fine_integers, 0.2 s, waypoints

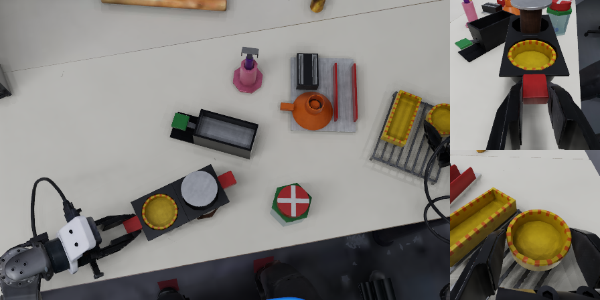R 308 -393 37, 90 7 -42, 8 -100 0, 56. L 228 156 73, 24 -91 -34, -97 -25 0, 22. Camera 77 36 958, 26 -5 -96, -20 -98 0
30779,-39349,3675,-26147,-1121,-16618,5588,22826,15572,7267,16770,-12938,11791,2192

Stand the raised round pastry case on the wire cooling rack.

30847,-39052,3401,-26121,-1192,-16569,5398,22830,15575,7273,16795,-12921,11786,748
